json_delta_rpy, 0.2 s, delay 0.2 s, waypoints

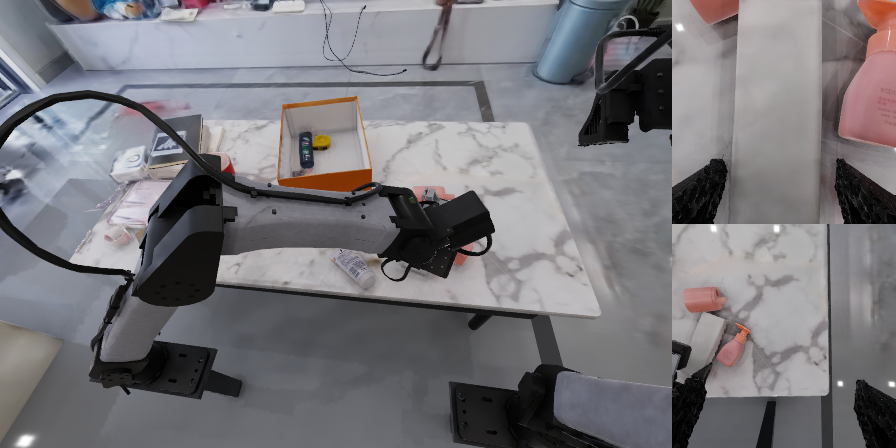R 279 -360 307, 46 -2 -89, -2 -100 1, 94. L 266 -164 36, 47 -19 -86, -36 -93 1, 70. Camera -41 -76 552, 56 15 -81, 14 -99 -8

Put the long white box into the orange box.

{"right": {"position": {"x": -0.2, "y": 0.2, "z": 0.1}}, "left": {"position": {"x": 2.4, "y": -0.4, "z": -15.7}, "rotation": {"roll": 0.6, "pitch": 0.5, "yaw": -0.2}, "grip": 0.75}}
